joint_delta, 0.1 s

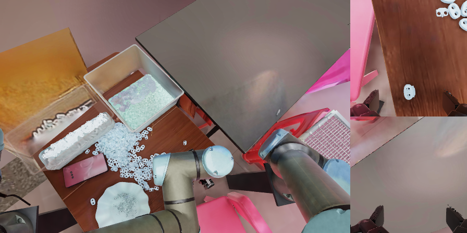R joints 44 -126 110 -96 -71 -40, 375 -570 468, 47 -1 -88, 3 100 0, 88. L joints -2 -54 96 -133 -91 -22, 103 -143 30, -1 0 -100, 94 35 0, 88. Camera 81 3 793, 31 -13 -94, -17 -98 8

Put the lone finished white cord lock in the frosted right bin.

L499504500499502489460
